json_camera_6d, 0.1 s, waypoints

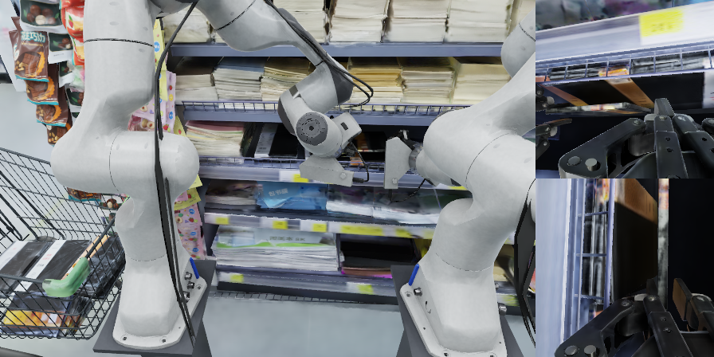R 381 -100 1187, -20 -25 95, -4 -96 -26, 21. L 209 -77 1129, 33 9 94, -92 -19 34, 0. Camera 700, -5 -81 -59
{"right": {"position": [0.381, -0.100, 1.187], "rotation": [-0.978, 0.087, -0.188, -0.035, -0.964, -0.265], "gripper": 0.021}, "left": {"position": [0.209, -0.077, 1.129], "rotation": [-0.207, 0.978, -0.020, -0.920, -0.188, 0.344], "gripper": 0.000}}

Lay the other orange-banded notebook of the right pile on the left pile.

{"right": {"position": [0.386, -0.084, 1.167], "rotation": [-0.978, 0.091, -0.188, -0.062, -0.986, -0.155], "gripper": 0.022}, "left": {"position": [0.209, -0.076, 1.128], "rotation": [-0.206, 0.978, -0.023, -0.920, -0.186, 0.344], "gripper": 0.000}}
